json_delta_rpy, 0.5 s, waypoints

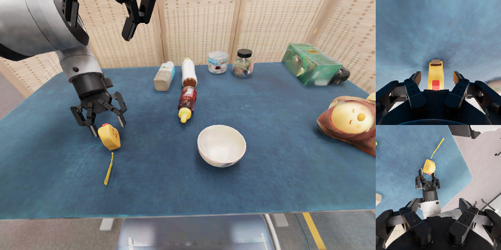R 399 175 291, -7 59 -81, -73 52 44, 85. L 388 266 35, -53 -37 -76, 45 -89 11, 68. Camera 105 -5 357, 69 8 -72, 9 -100 -3

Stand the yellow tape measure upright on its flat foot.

{"right": {"position": {"x": 0.3, "y": 0.4, "z": 0.7}, "rotation": {"roll": 0.0, "pitch": 0.0, "yaw": -0.1}}, "left": {"position": {"x": 24.5, "y": 21.5, "z": 64.1}, "rotation": {"roll": 0.0, "pitch": 0.6, "yaw": 0.0}, "grip": 0.81}}
